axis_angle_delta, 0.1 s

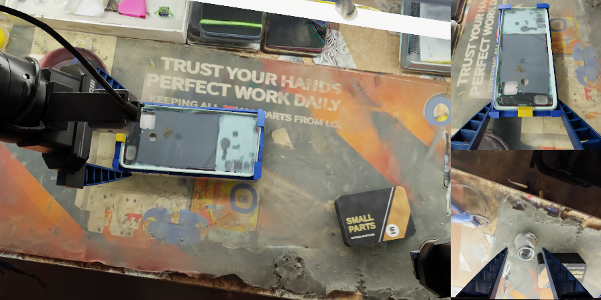R 268 -258 39, 7 2 -100, -30 95 0, 53. L 357 135 15, 4 -62 -78, -100 -7 0, 88. Camera 206 -12 789, 19 3 -98, 14 -99 0

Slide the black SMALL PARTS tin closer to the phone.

right position: 0.0 0.1 2.3; rotation: 0.04 0.96 -0.26 0.2; gripper: 5.5
left position: 0.0 0.0 0.0; gripper: 7.5
